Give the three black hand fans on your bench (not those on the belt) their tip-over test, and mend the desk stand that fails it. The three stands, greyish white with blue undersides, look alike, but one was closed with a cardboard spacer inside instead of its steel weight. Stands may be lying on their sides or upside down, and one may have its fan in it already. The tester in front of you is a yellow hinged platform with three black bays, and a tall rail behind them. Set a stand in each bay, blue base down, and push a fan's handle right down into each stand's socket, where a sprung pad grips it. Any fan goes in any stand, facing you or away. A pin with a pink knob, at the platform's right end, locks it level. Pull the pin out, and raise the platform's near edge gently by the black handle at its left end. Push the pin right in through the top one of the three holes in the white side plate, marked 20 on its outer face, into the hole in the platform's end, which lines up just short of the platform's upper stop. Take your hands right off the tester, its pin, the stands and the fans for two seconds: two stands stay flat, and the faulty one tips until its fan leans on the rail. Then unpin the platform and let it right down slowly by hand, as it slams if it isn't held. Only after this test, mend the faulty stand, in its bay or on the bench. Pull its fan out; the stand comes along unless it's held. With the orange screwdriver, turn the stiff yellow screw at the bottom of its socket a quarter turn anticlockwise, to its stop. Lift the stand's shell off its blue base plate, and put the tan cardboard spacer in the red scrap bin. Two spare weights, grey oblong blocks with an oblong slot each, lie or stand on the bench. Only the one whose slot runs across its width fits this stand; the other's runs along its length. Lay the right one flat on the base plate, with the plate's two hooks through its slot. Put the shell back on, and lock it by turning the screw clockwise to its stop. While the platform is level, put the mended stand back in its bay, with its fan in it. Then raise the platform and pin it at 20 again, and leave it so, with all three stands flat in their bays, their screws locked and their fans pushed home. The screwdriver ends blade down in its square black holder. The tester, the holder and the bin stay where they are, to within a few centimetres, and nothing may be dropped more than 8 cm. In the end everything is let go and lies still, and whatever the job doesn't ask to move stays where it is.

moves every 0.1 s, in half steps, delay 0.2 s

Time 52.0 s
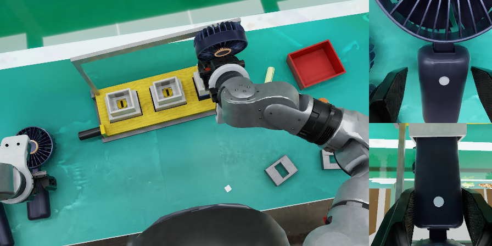C575 R515652323482566573403499477040e565621274 L427681266499600502599501515064e430614231

R508560465477494491490
R507568469481496492490
R506572471484496490490
R506568471484496490490
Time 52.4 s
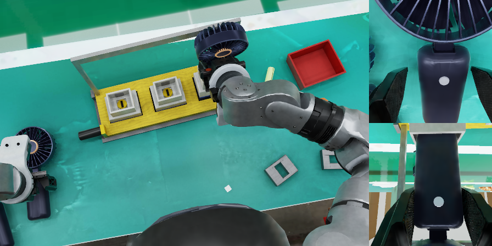C575 R515652322483569570403499477040e565621274 L427681266499600502599501515064e430614231

R500500500500500500490
R500500500500500500490
R501508494
R501510494
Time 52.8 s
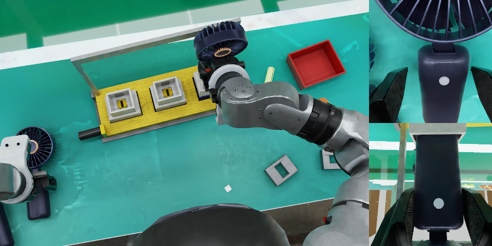C575 R515652323483567572403499477040e565621274 L427681266499600502599501515064e430614231

R501510494
R500512492
R501516488
R501518486
R500520484
R500522484495498497490
